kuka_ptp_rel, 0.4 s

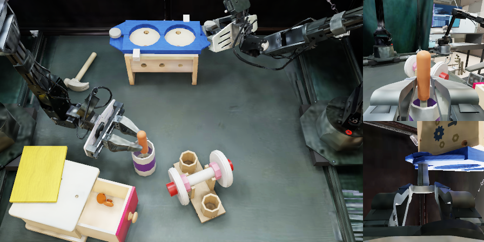R joints -26 -6 49 -126 34 144, 263 -118 183, 76 56 -33, -59 81 3, 31. L joints 2 20 62 25 -83 -3, -77 64 123, -39 -92 1, -92 39 0, 20. Camera -500 -11 857, 55 -3 -84, -2 -100 2

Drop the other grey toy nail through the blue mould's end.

R: PTP_REL {A1 0.13, A2 2.04, A3 0.69, A4 -2.92, A5 1.76, A6 3.70}
R: GRIP(17.7)
L: GRIP(5.6)
